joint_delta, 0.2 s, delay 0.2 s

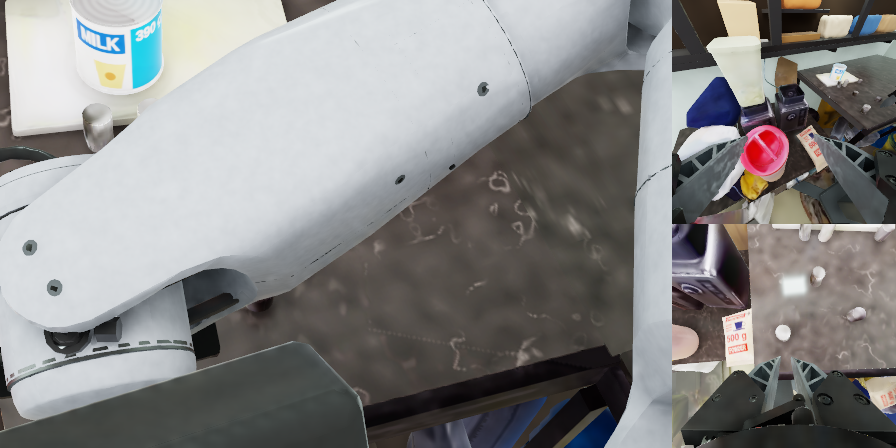R joints -167 61 156 -131 167 -22 -74, 287 -35 75, 28 -4 -96, -12 -99 1, 13. L joints -2 54 5 -128 -62 25 -45, 255 393 204, 75 -33 -58, -40 -91 0, 83. Camera -3 6 692, 47 -32 -82, -38 -92 13

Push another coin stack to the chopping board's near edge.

R501526448520495486550499
